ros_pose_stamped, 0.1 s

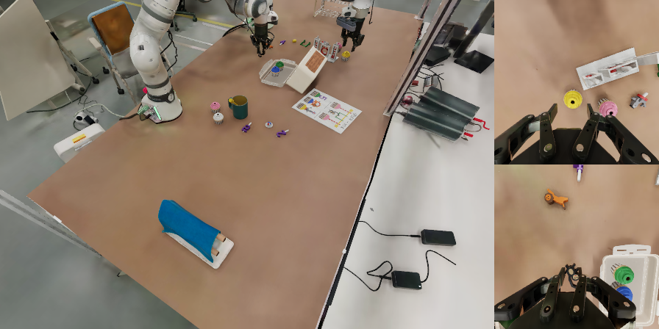R 205 101 66, 2 1 -100, 100 0 2, 34. L 647 366 73, 0 1 -100, -88 47 0, 67. Camera 861 -1148 858, -32 50 -81, 86 50 -3
right_pose: {position: {x: 0.2049, y: 0.1012, z: 0.0660}, orientation: {x: 0.706, y: 0.708, z: 0.010, w: 0.005}}
right_gripper: {position: 0.0336}
left_pose: {position: {x: 0.6470, y: 0.3657, z: 0.0735}, orientation: {x: -0.515, y: 0.857, z: 0.003, w: 0.001}}
left_gripper: {position: 0.0669}

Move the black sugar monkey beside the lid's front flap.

right_pose: {position: {x: 0.1954, y: 0.1276, z: 0.0444}, orientation: {x: 0.696, y: 0.718, z: -0.003, w: 0.002}}
right_gripper: {position: 0.0338}
left_pose: {position: {x: 0.6452, y: 0.3651, z: 0.0744}, orientation: {x: -0.512, y: 0.859, z: 0.000, w: -0.002}}
left_gripper: {position: 0.0662}
